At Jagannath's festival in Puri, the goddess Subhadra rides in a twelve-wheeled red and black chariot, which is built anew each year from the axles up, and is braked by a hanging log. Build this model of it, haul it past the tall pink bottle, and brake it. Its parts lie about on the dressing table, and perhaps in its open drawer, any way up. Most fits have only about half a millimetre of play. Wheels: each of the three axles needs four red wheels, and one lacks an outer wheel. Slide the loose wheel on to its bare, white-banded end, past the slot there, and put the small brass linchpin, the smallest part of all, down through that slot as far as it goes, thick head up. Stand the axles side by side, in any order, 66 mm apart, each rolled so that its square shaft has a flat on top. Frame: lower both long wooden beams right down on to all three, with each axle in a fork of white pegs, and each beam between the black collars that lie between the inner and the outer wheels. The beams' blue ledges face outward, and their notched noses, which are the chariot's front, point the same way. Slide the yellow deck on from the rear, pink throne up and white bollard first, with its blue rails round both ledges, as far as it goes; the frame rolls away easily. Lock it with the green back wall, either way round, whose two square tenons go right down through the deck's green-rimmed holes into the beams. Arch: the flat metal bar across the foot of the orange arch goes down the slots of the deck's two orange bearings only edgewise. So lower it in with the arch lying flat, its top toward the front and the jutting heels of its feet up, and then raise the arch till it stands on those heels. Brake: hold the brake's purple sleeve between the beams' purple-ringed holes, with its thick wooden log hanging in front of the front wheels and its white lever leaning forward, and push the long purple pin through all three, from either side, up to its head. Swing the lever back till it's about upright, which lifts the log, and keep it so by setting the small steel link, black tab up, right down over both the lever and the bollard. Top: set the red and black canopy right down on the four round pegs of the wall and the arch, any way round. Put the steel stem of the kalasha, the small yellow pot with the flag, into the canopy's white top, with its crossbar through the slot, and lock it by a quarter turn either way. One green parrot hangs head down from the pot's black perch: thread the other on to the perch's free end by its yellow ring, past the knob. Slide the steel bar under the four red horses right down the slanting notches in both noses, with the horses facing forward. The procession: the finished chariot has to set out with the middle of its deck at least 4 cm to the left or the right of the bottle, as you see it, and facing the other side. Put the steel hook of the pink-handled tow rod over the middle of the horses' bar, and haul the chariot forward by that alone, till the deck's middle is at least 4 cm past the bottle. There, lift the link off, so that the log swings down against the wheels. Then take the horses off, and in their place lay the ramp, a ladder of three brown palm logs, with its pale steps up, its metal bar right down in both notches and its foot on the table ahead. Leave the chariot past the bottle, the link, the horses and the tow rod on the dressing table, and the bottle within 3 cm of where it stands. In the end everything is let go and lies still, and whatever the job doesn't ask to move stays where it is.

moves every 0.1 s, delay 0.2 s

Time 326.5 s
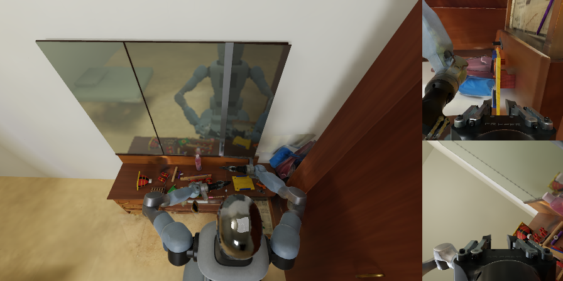C549 R511770418400491503494581558028e617737341 L535807408595513530486599500024e410742338

L517503504
L515503505
L515503505
L510503504
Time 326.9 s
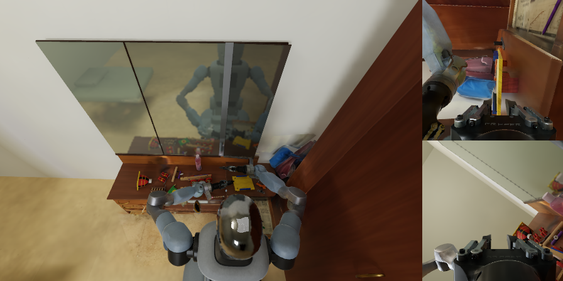C549 R511770418400491503494581558028e617737341 L542807409595512529487599499024e414744340

L505502502
L501501501499500500476
L501501500499500500476
L500501500500500500486
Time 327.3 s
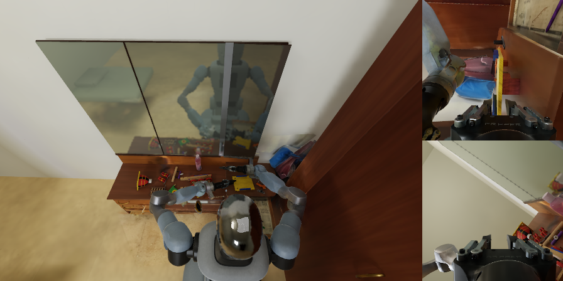C549 R511770418400491503494581558028e617737341 L545808411595512529487599499019e417745342

L500500500500500500495
L500500500500500500495
L501500499500500500495
L498486500
L494472500
L496474501
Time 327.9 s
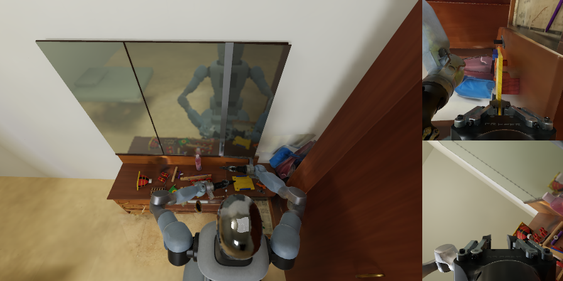C549 R511770418400491503494581558028e617737341 L545808410595513530487599498006e417745342

L501486501e495500496
L502497498e499504497
L501498499
hold
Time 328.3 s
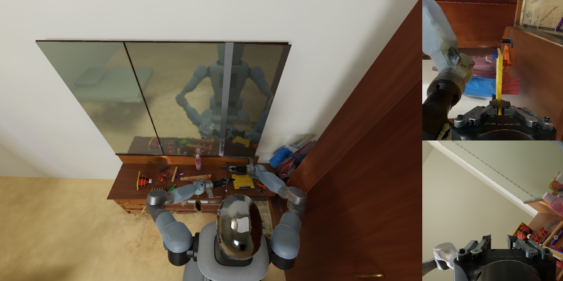C549 R511770418400491503494581558028e617737341 L544802411595513530487599498006e413742340

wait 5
L478498498497492495495
L457496496494484491495
L445501491492481490495
L450497488493481489495
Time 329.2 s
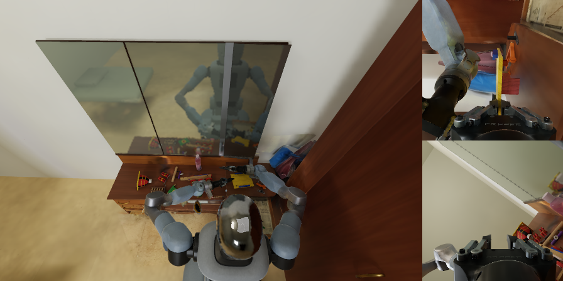C549 R511770418400491503494581558028e617737341 L538800411592509537492600495006e410743336

L451495490493481488495e474507457
L451496489493481488495e477507457
L449496491493480489495
L449497490493481489495
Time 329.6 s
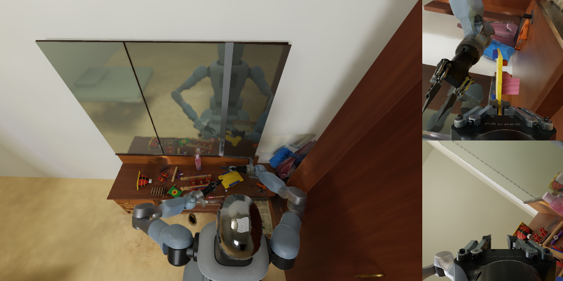C549 R511770418400491503494581558028e617737341 L516798409579500561511598486006e398744320

L450496490493481489495
Re501494503 L450497490493481489495
Re501494503 L451496490493481489495e489498469
L450497491493481489495e490498469
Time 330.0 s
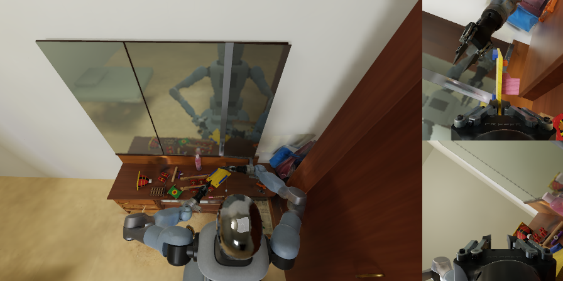C549 R511770418400491503494581558028e617737341 L494796406557495582532593483006e391743307

R488507496509503498530 L449496491493481489495
R476515492519505496530 L449496491493481489495
R468518485522504496521 L460496492495485491495
R467517485522504496506 L470497494496489493495
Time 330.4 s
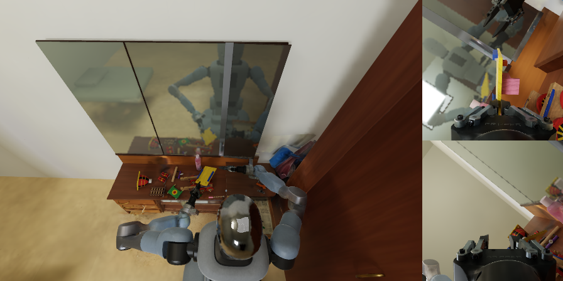C549 R508772418400493506499575567044e617737341 L472795403531497595551585486006e387741297

R467517486522504496500 L477497496497491495495
R467517485522504496500e494515494 L482497497498493496495e498499489
R468518485522504496500e493517494 L490499497499496497495e499501491
R468516486522505497500 L492500498499497499495
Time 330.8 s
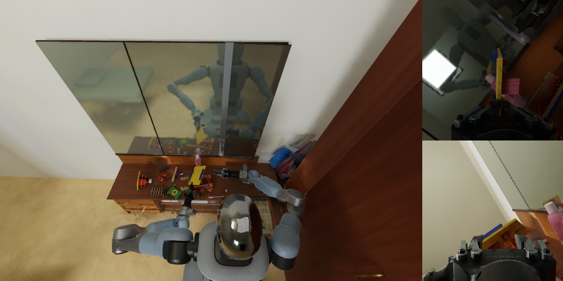C549 R496780414401497512509547588057e617740339 L460794401515500599561579491006e385739293

R468516486522505497500 L496500498
R468517484521504497500
R473515486517503497500
R479511488513502498500
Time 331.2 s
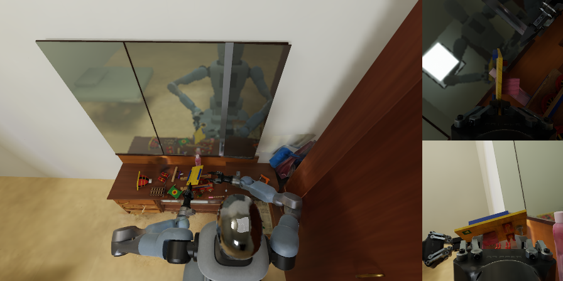C549 R485787410402498519519514597057e613746337 L457794401511501599562578492006e385739291

R485508492510502498500e493513495
R487508493507501499500e493515493
R491504495504501500500
R494502497503501500500
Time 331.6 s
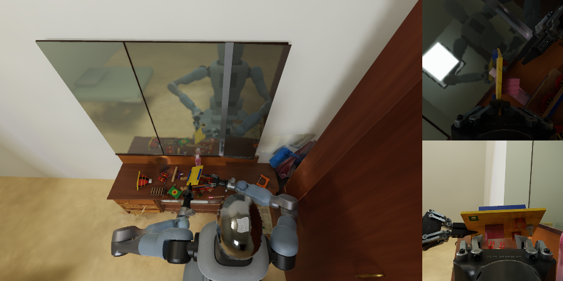C549 R477792407403498522522494597057e610750337 L457794400511501599562578492006e385739291

R497500497
R497501496
R497501496
R498501497
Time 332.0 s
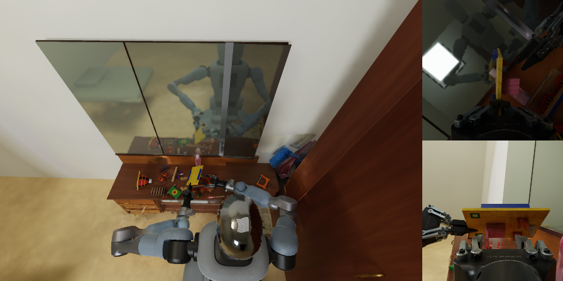C549 R476792407403497524524490597057e609753336 L457794400511501599562578492006e385739291

R498501497
R498501497
R498499499
hold
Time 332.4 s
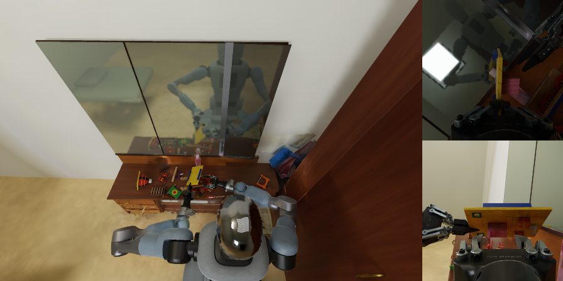C549 R475793406403497523523490597057e609753336 L457794400511501599562578492006e385739291

hold
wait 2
R492500502
R484500504
R481500504
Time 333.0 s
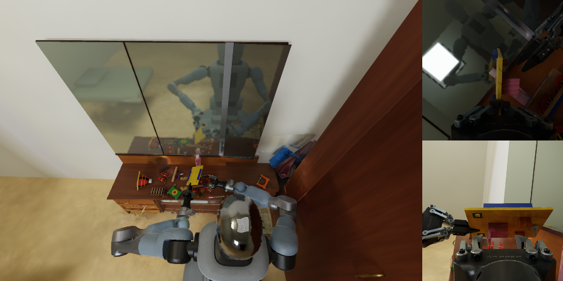C549 R475793406403497523523490597057e608753336 L457794400511501599562578492006e385739291

R484502505e485511499
R485503506e486513497
R485502505
R490502503
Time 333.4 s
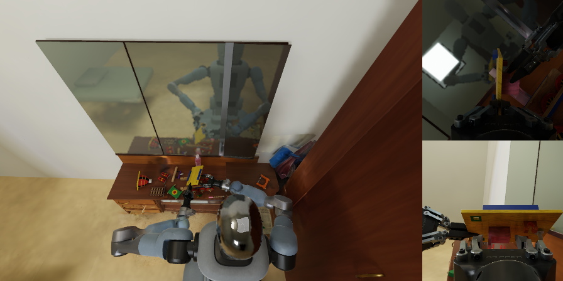C549 R467792407403497523523490597057e603755337 L457794400511501599562578492006e385739291

R496502502
R500502502500500499460
R500502501500500500460
R500501501500500500460e499504497
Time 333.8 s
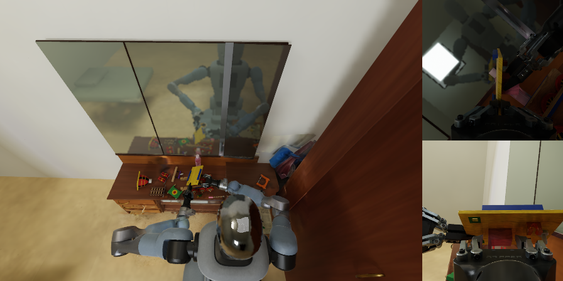C549 R464792408403497523523491597052e599757337 L457794400511501599562578492006e385739291

R500501500500500500461
R500501500500500500461
R500501500500500499461
hold
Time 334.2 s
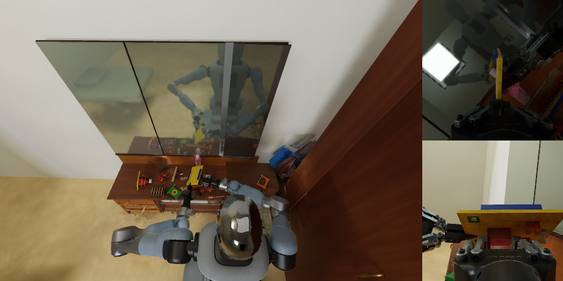C549 R464792409403496523523490597040e599758337 L457793400511501599562578493006e385739291

hold
hold
hold
L501500500500500500517
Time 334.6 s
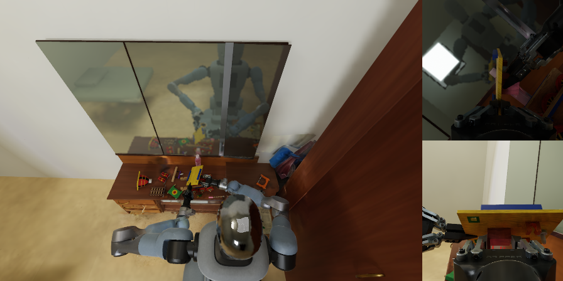C549 R463792409403497523523490597040e599758337 L457794400511501599562578493006e385739291

L501500500500500500517
L500500500500500500514
hold
hold
hold
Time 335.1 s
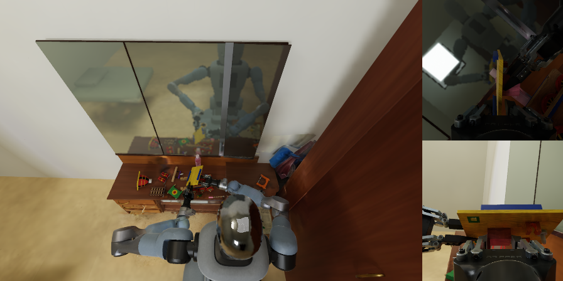C549 R463793408403498523523490597040e599758337 L457793400511501599562578493021e385739291

hold
L498500485
L496500470
L496504470503507507500
L496506480507513514500
R506499501507497494490 L490510493509514518500
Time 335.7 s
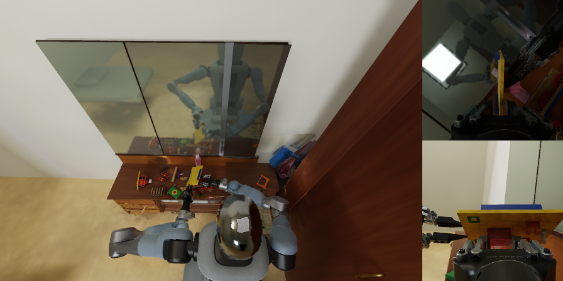C549 R464793408403498523523490597040e599757337 L457792394513499599561579493021e384736289

R512498502515493486490e512484508 L492510498509514518500
R515494507518492483490 L491508503510513519500
R514491507518493484490 L491507504510514519500
R513494504518492484490 L491508505510514518508
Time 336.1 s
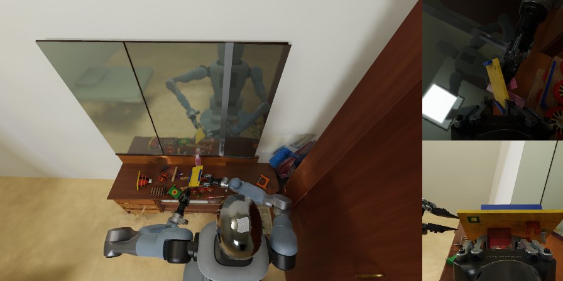C549 R467793409402507517515475596040e602753339 L456794390534492594539592494021e381731289

R513495504517492483490 L490507506510513518508e499496500
R514495505517492483490 L491507506510513518506e499497500
R513493504518492484490 L489506507510513518500
R514496504518492483490 L490507507510514519500
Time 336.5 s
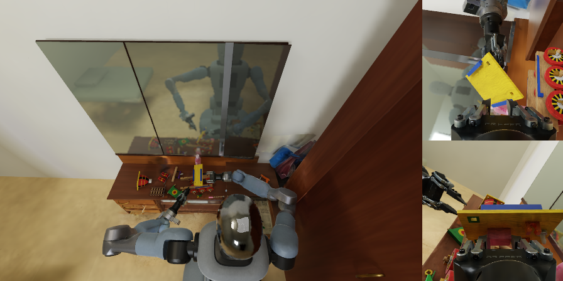C549 R473792411404527510495450586040e607742344 L454796391556490582514599502028e381728290

R514497504517492483490e507479506 L490505508511514519500
R514496505517493483490e506481505 L490504509511513518500
R514497505517493483490 L490504508510513517500
R514498504518493483490 L491503508510513517500
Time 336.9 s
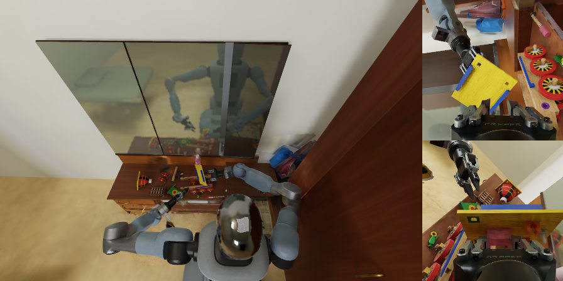C549 R479791412413548509471434569040e611732348 L452799391574497567489598516029e380727292

R515500504518493482490 L491503509511513518500
R516502503517494482490 L492503509511514518500
R515501504517494483490 L492502509511514517500
R516503504517494482490 L492502510511514517500
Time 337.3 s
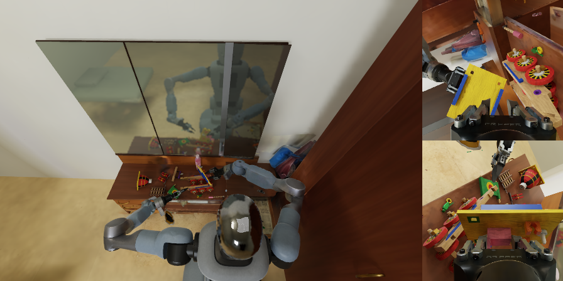C549 R486792414426565516447429547040e612723350 L450802393586510550470589534029e381726296

R517505504517495482490e500488503 L493502509511514517500
R516506504517495482490e499491503 L493501509511514517500
R516507503516495482490 L494502508511514516500
R516508504517496482490 L494502508511513516500e502501508
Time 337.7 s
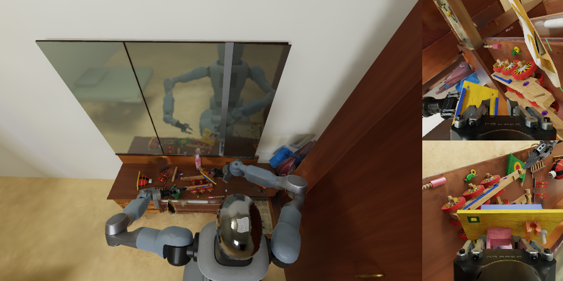C549 R493794417443577529426437524040e613716352 L448804394590527533458573554029e381725300

R516508504517496482490 L494503507511514517500
R517511501517496482490 L495501508511514517500
R517511503517496482490 L496500509511514516500
R517512502517496481490 L497500508511514516500
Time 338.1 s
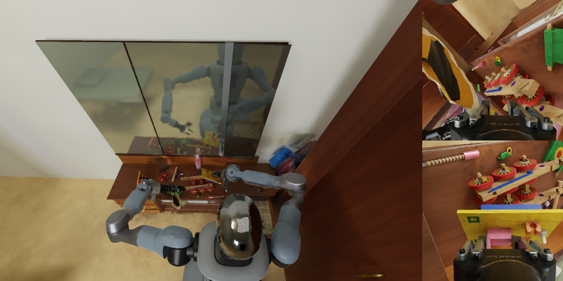C549 R501798419462580546411455506040e610712354 L445807396586546520455552572029e382724304

R517512503517496481490e485501508 L498501506510515516500
R513509502514497485490e488504506 L499502506510515517500
R510509501510498489490 L499502506511515517500
R508507502509498491490 L499501505511515516500
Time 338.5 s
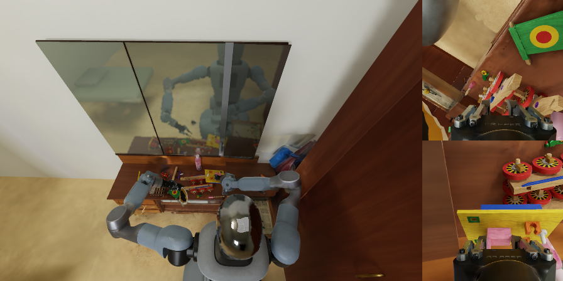C549 R509802421480574564402480493040e605710357 L442809398575565510462530587029e382722308

R508505503508498492490 L499501505510516516500
R506511502507499493490 L500501504508513513500
R504516502506499494490 L502500504507510510500
R502516501504499496490 L500501502505507508500
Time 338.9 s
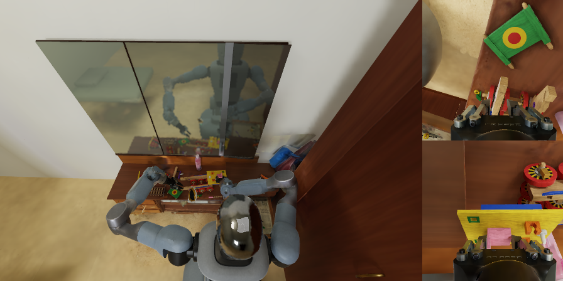C549 R512805421487568572401494488040e601712359 L440810399559581506476510597029e383720310

R503510503503500497490 L501500501504506506500
R501503503 L500500501503504504500
R500500502e502508498 L501500501502502502500
R500498502e504507497
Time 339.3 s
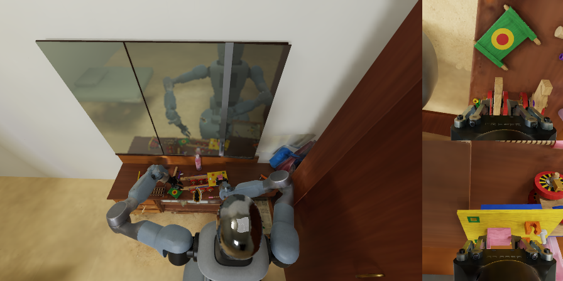C549 R513811421490565575401500487040e597714360 L440811400550586506485501599029e383719311

R501499502
R500499502
R500499502
R500499502
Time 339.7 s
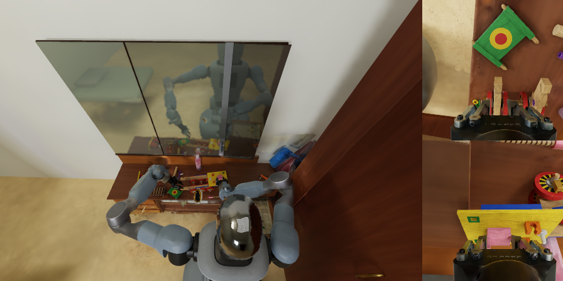C549 R513811421490565576401501487040e598716359 L440811400549587507487500599029e383718311

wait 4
L504507500
L508513500
L509515498
L505510497
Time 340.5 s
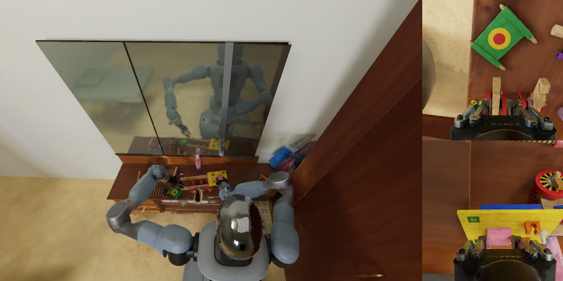C549 R513811422490564576401501487040e598716359 L441812401549587507486499599029e383719312

L503508499
L503508500e502497507
L504509499e502496508
L502506500
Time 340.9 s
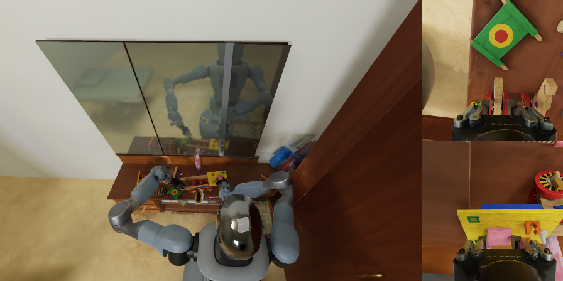C549 R513811422490564576401501487040e598716359 L444816401549587507487499599029e384720313

L503505501
L504506501
L503505501
L502505499
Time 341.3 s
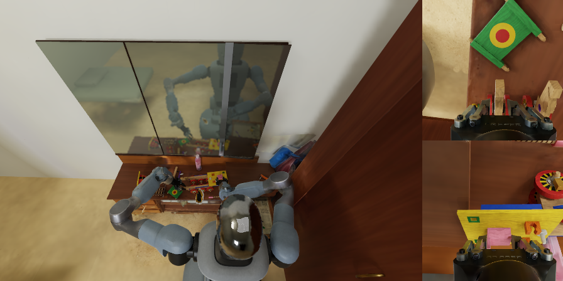C549 R513811422490564576401501487040e598716359 L445818401549587507487499599029e384719315

L501503500499500500471
L501503499499500500471e501496504
L500502499499500500481e501496504
L499501499499500500487
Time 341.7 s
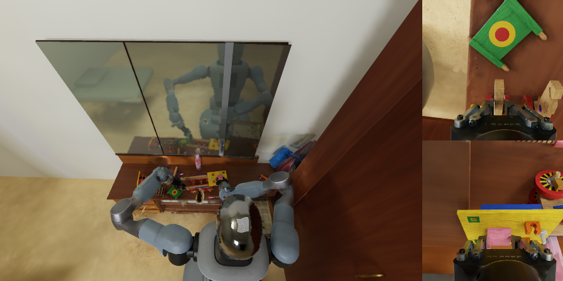C549 R513811422490564576401501487040e598716359 L446819401549587507487500599017e385720315

L499501500500500500487
L500501500500500500487
hold
hold
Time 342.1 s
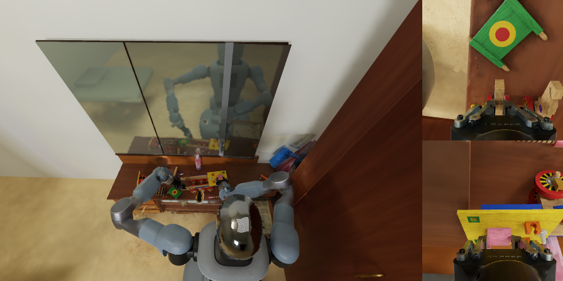C549 R513811422490564576401501487040e598716359 L446819401549587506487500599014e385719316

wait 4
R500502500
R500504499
R500506499
R500507499
R497504499
R495502499e500507498
R494502498e500508498
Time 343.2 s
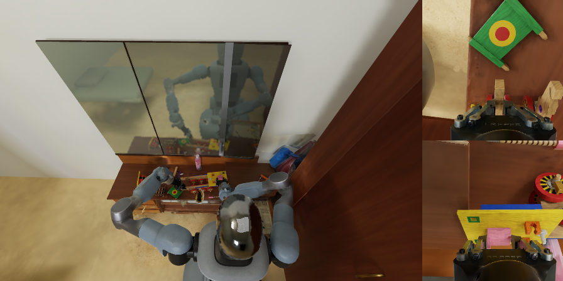C549 R513812422491564576401501487040e597718359 L446819401549587506487500599014e385719316

R494502498
R493502497
R491502497
R500500500500500500490
